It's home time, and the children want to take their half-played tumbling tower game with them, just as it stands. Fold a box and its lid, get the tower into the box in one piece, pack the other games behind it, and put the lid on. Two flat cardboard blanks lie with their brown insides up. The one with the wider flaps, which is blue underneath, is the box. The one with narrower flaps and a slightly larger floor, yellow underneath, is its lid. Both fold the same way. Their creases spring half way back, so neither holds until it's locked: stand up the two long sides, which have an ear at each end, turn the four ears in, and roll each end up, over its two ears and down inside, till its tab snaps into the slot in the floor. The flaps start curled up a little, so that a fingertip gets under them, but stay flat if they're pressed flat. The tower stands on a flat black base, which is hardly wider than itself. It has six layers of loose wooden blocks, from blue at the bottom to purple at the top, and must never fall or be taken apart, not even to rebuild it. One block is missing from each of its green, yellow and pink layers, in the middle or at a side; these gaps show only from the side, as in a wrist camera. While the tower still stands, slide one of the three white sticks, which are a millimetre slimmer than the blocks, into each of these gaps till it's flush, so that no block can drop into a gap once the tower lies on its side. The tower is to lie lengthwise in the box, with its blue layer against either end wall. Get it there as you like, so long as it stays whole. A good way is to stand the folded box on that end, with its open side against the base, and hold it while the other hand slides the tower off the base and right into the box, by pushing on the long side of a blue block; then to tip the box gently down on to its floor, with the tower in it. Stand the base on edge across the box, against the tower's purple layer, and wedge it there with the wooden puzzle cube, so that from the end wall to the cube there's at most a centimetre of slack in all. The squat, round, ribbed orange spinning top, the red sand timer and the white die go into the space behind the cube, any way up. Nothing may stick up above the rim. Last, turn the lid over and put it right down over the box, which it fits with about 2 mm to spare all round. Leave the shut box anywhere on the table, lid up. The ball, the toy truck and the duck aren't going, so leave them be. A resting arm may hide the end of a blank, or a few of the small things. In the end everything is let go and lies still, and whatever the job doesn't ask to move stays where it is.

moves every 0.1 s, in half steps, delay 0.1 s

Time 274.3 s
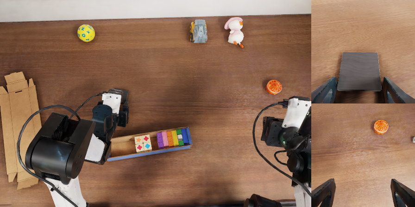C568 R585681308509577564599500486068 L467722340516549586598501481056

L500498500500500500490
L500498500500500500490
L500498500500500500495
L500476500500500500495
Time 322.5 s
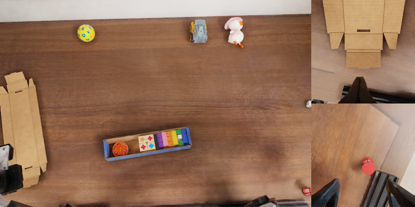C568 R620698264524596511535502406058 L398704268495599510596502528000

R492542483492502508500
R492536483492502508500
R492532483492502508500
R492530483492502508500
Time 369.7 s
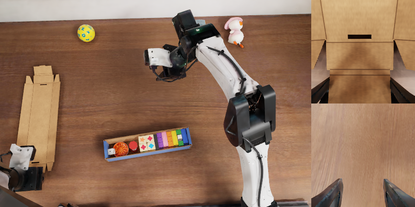C568 R499700354444583500486490598050 L402721272497599512600503501065

L503498538500542500500
L508498541500542500500
L509498543500542500500
L513498550500542500500
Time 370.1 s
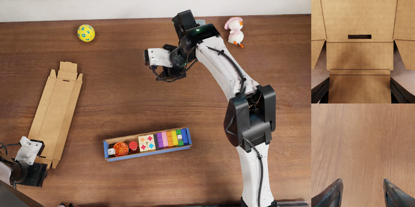C568 R499700354444583500486490598050 L404721277499599512598503480065

L516498553498540499500
L518498558498540499500
L520498559500540500500
L523498563500540500500
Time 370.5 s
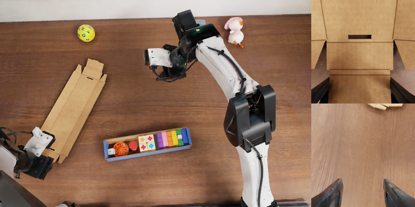C568 R499700354444583500486490598050 L408721285502599511591503459065

L525498566500540500500
L530498570498540499500
L532500571498540499500
L534500572498540499500
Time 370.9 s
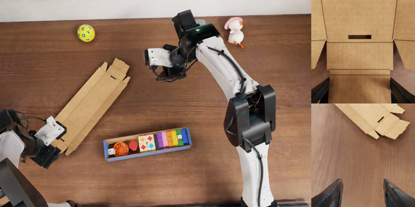C568 R499700354444583500486490598050 L414721296504599510578503438065

L536502571500540500500
L538502572500540500500
L543502571498540499500
L546502573498540499500
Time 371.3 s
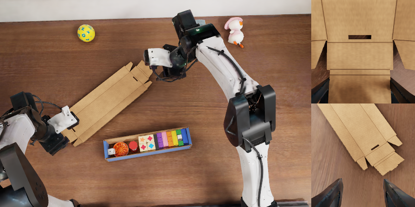C568 R499700354444583500486490598050 L420721305506599509565503424065

L548502574500540500500
L553504574500540500500
L558504572498540499500
L539506550498526499500
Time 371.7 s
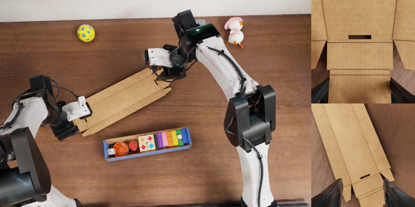C568 R499700354444583500486490598050 L429720316508599508546503412065

L542506547499524497500
L548506550498526499500
L545508546498524499500
L546510540498522499500
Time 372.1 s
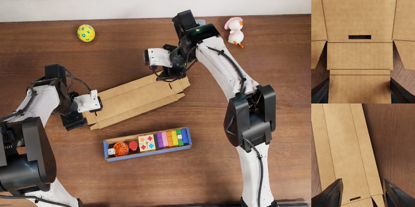C568 R499700354444583500486490598050 L436720323509599507533503406065

L541510536498518499500
L543508537498518499500
L540510529498514499500
L533510524498512499500
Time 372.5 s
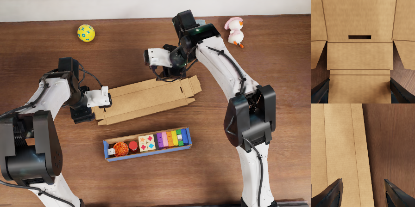C568 R499700354444583500486490598050 L443720328510599506524503403065

L529510519498510499500
L524510519498508499500
L519510515498506499500
L519510515496506498500
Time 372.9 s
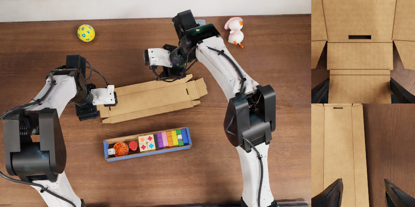C568 R499700354444583500486490598050 L447720330510599506519504402065

L520510513496506498500
L522510514498506499500
L518510513
L514510513
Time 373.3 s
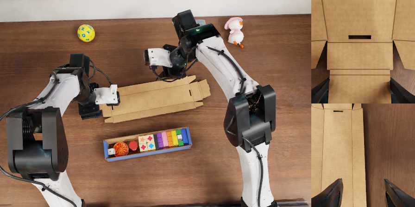C568 R499700354444583500486490598050 L449720331510599505517503401065

L510510513
L509510510
L507510510
L507510510
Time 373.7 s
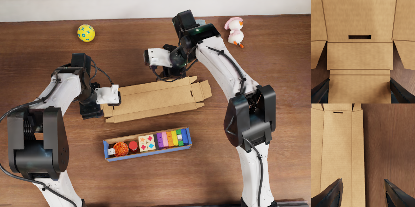C568 R499700354444583500486490598050 L450721331510599505516504401065

L506508507
L505504504
hold
hold
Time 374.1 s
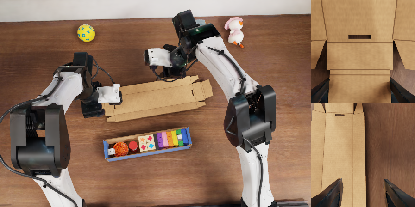C568 R499700354444583500486490598050 L450721332510599505515503401065

hold
hold
L498502499498500499515
L498502499498500499515
L498502499500500500508
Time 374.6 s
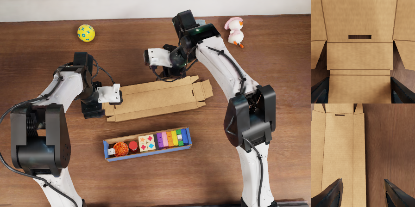C568 R499700354444583500486490598050 L451722332511599504515502401075

hold
hold
hold
R497516501 L498472499500500500520
R495534502 L498446499500500500520
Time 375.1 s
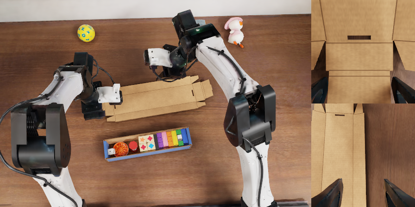C568 R499700354444583500485490598050 L451722332511599503515501401084

R495552502502498501500 L511428514499498488510
R495562502 L525420533499496478500
R496556498 L540432544497494463500
R496546498 L552458541490494454500
